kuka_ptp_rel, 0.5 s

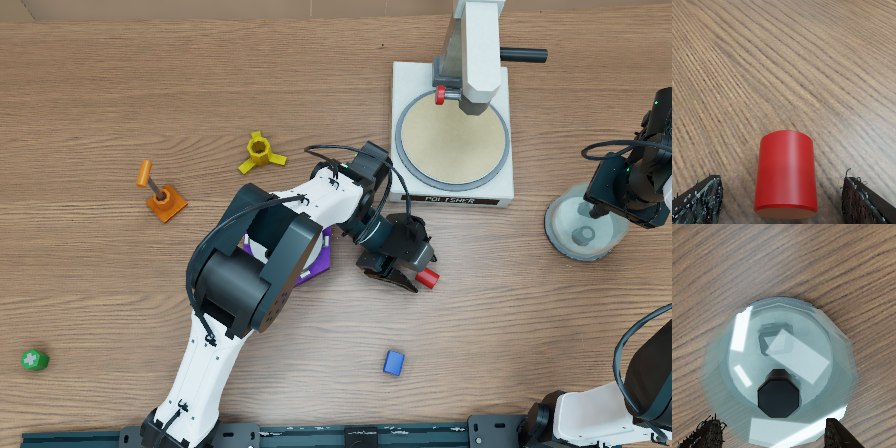R joints -17 96 74 -56 3 11, 326 -370 124, 19 -12 -97, -50 -87 1, 43. L joints -34 134 84 -40 60 91, 255 -100 13, -49 -72 -50, -82 57 -2, 54. Camera 26 45 903, 33 -1 -94, -3 -100 1

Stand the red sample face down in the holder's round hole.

R: PTP_REL {A1 -0.04, A2 0.05, A3 0.07, A4 -0.02, A5 -0.01, A6 -0.04}
R: GRIP(44.1)
L: PTP_REL {A1 -0.09, A2 0.01, A3 0.01, A4 0.16, A5 -0.02, A6 -0.19}
L: GRIP(54.2)
